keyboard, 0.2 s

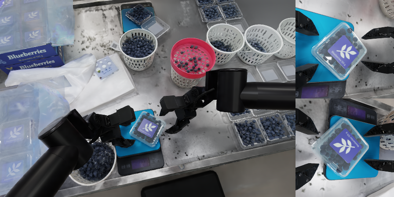R 83 771 237, -44 89 -13, -27 0 96, 67. L -62 768 194, 45 88 13, 28 0 -96, 67. Camera 826, 1 91 41, 100 -1 0

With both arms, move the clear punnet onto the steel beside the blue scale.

L> d1 f1 w1
